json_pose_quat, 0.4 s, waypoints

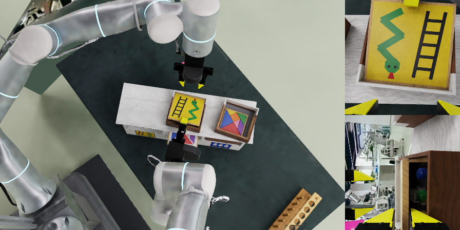R 608 -43 221, 74 61 -28, -21 -18 -96, 12. L 716 55 253, -20 -21 -96, -71 70 0, 50. Camera 362 -313 1533, 17 23 -96, 81 -59 0
{"right": {"position": [0.608, -0.043, 0.221], "rotation": [0.543, -0.724, 0.340, -0.256], "gripper": 0.012}, "left": {"position": [0.716, 0.055, 0.253], "rotation": [0.136, 0.380, -0.913, 0.059], "gripper": 0.050}}

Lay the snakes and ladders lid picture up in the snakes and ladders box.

{"right": {"position": [0.579, -0.072, 0.221], "rotation": [0.543, -0.724, 0.339, -0.256], "gripper": 0.011}}
